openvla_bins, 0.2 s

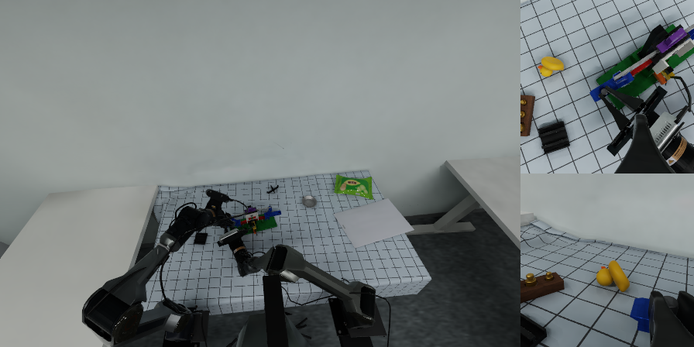R -156 248 996, -45 -62 64, 89 -38 26, 12. L -139 167 809, 25 18 95, 91 28 -30, 39. Camera 984, -3 -66 -75

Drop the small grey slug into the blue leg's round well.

128 128 128 128 128 128 64 128 128 128 128 128 128 100
